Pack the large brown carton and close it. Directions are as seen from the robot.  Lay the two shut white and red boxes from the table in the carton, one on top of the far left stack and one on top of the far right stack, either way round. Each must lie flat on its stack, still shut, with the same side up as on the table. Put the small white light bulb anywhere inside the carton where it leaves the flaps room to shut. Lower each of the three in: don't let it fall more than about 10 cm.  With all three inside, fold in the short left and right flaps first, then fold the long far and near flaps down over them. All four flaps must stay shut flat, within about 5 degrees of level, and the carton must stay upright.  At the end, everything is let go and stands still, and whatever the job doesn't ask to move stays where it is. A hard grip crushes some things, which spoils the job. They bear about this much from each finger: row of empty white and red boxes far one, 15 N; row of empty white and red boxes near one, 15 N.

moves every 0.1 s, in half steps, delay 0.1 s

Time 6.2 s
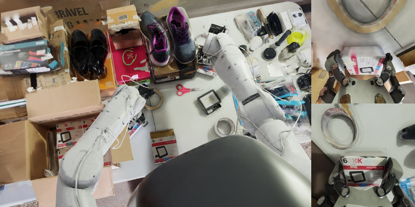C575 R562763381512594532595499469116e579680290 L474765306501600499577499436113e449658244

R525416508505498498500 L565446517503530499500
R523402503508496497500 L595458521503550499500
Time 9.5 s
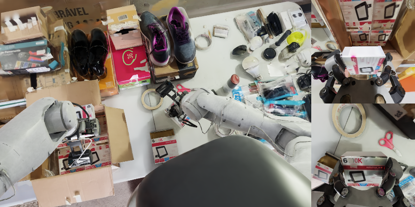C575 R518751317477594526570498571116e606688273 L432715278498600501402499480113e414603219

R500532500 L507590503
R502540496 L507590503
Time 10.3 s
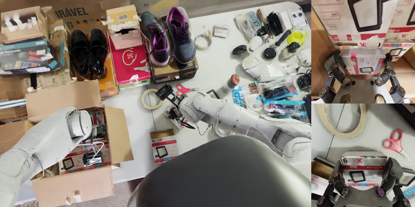C575 R518762317477594526571498571116e605690272 L433743279499600500402499479113e416621229

R502504496 L500508500500500500507
R499500497 L500502500500500500506
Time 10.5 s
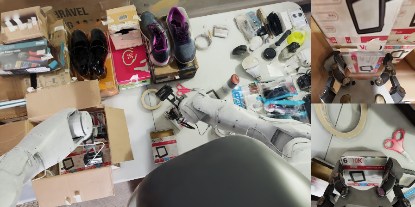C575 R518763317477594525570498571119e604690272 L433744279499600500402499479119e416621229

hold
hold
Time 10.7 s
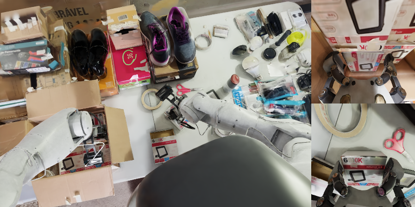C575 R518763317477594525570498571119e604690272 L433744279499600500402499479119e416621229

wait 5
R500474500 L498468499
R503448499 L497436497
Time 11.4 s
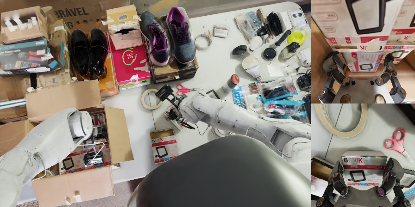C575 R518762316477594524570498572119e605690272 L434742278499600499402499480119e416619228

R508428508503504503500 L494410500
R514422513506506502500 L496398498
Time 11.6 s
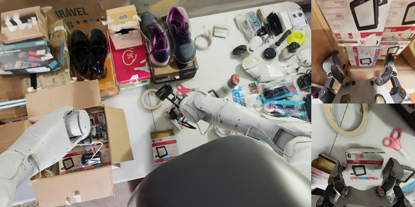C575 R518756316477594524570499571119e606689273 L433736278499600499402499480119e415616226

R530422521507510503500 L499380502
R541422531511514505500 L503368503
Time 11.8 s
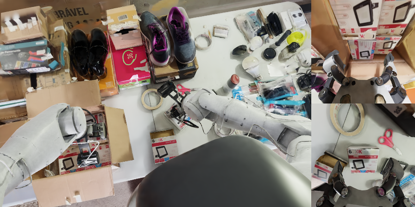C575 R521746317477593527572498569119e610685274 L433722277499600499402499479119e414607222

R561432541516520504500 L524374515502484496500
R570440545517522507500 L544388519501468492500
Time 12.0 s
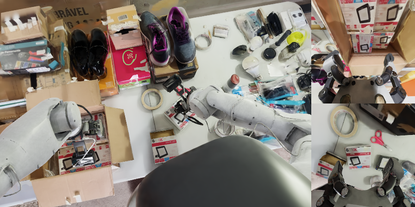C575 R527739322477591534577496563119e615682273 L435709278500600498403499474119e415600218

R578444551517524507500e567450485 L568436524499452487500e501496498
R584446553519528506500e562450481 L582476528498440484500
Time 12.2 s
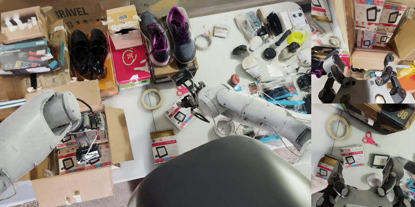C575 R534733326477588541583495556119e622677272 L441701281504600499410503457119e415599217

R586448554520528504500 L587502526496440483500
R585452551517526505500 L587506526496440483500
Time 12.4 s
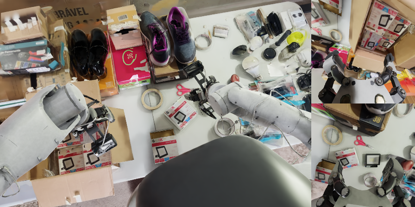C575 R543728332480585549588494547119e628672270 L450701283510599499423508437119e414603219

R587458556517528505500 L588508524494438482500e514518530
R591464558517530505500 L588508524494438482500e527496533
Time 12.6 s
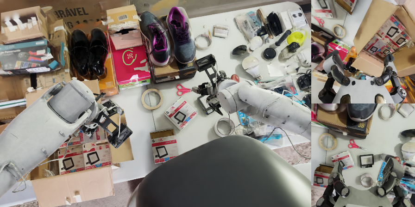C575 R549724336482582555591493540119e631669268 L458702285516599500435511424119e414606221

R591472558517532505495e527490462 L584508527495434485500
R592478561517532505495e517508459 L589508527494428484500
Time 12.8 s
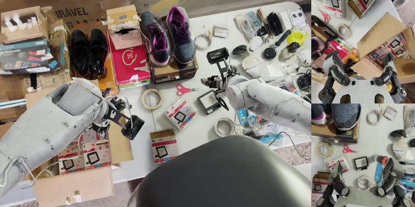C575 R560719344488576564596493527118e635666264 L468702289523597504457514411119e418605225

R592488561515534506492 L593512526492424483500e553476540
R593492563515536506492 L595514527492422483500e553484540
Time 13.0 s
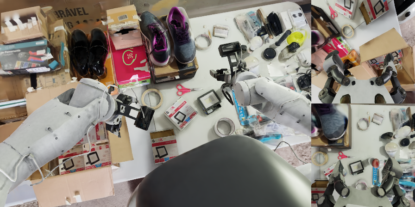C575 R569717351494572569599495515113e636667261 L477703292528596508481514403119e422604228

R590494564515536506492 L595524527493426486500e547504544
R593498563513536505492e480550474 L596530525493434486500
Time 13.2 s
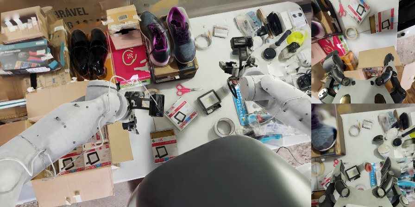C575 R578716357501568573600497502107e636670258 L487705296530594515512512401119e427604233

R592498565515536506492e472558479 L603546528493442486500
R587498565516536509492 L605560534493446486500
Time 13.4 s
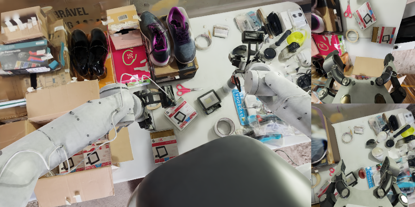C575 R588716364509564576599499489101e634674256 L497709300531593520535509407119e432608238

R585502566514534508492 L603576533494456489500e553592555
R581508565512532507492 L597586532495466491500e557606550
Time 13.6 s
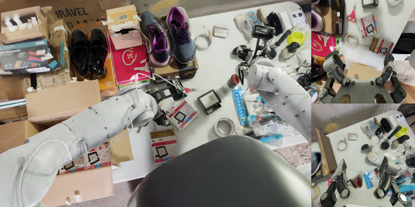C575 R594716369515561577598502480097e631678256 L505714303531592523548507412119e436613242

R569522557511526505492e448554506 L596594530495472491500
R556536552509520504492e441556505 L592598530494474493500
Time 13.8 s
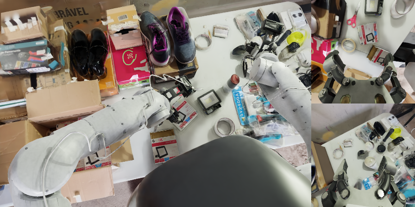C575 R604717377523557579595505469090e626683257 L517725308530592526560503420119e445626248

R537552540504514506492 L575598528496476494500
R530554537503510503492 L560600523496480494500
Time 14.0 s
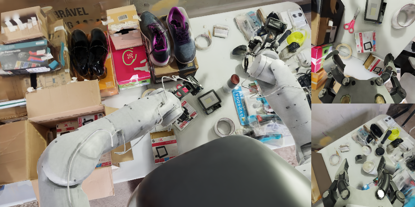C575 R608723381526556579593507464084e621688258 L525735312530591528567501425119e453636251

R517554527500504500495 L524588510497488497500e535590493
R511554520 L499572497e508574486
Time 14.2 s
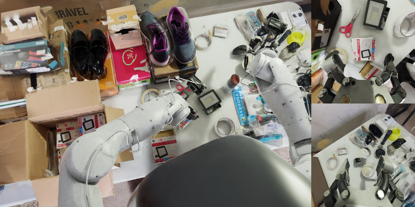C575 R609729384527556578592508463080e617690259 L528744313529591529569501428119e458644250

R506530511e472518504 L493540495
R505510504e481512499 L499512497
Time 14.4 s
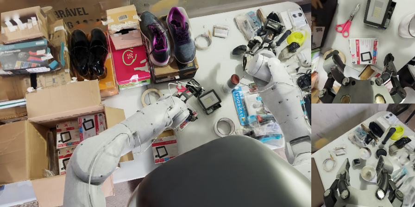C575 R610732385527556578593507463080e615691260 L528749313529591528570500429119e458648250

hold
R504498500
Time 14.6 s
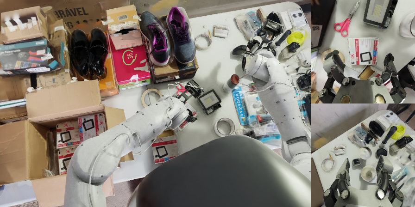C575 R610732385527556578592508463080e614692260 L527749312529591528571499429119e458650249

hold
hold
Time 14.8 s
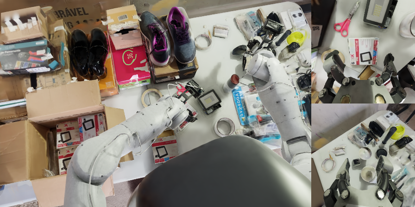C575 R610732385527556578592507463080e613692260 L528749313529591528571499429119e459650249

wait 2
R509518515 L506522507
R514536530 L514544513
R517548536 L513552505
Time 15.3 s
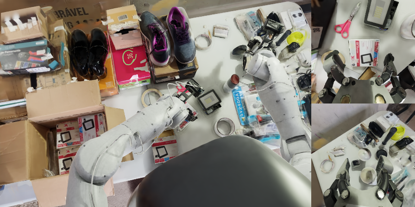C575 R611734387527556578593507463080e612692261 L528752314530591529570499429119e460652249

R516548539 L506546502
R515540537 L500540500e520542484
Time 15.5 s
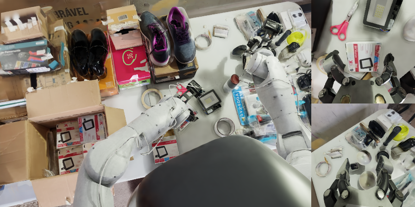C575 R613741392527556578593507463080e608692265 L530758315530591528570499429119e465656248

R512530533 L501536498e516542483
R507514520500502500495 L504522495496498498495
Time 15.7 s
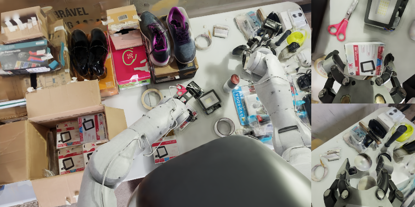C575 R615744395527556578592507463080e606692268 L529761315529591529570500429119e466660246

R501504507500502500495 L503508497498500499495
R498500504502500501492 L502500501500500500492
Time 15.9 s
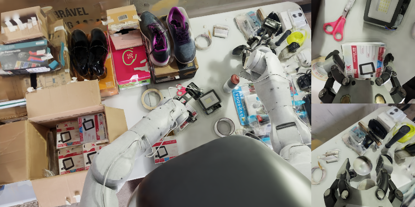C575 R615744396528556578592507462076e605691270 L529762315529591528570499429116e467661246

R499500502500500500492 L503500499500500500492
R500500500500500500492 L501500498500500500492
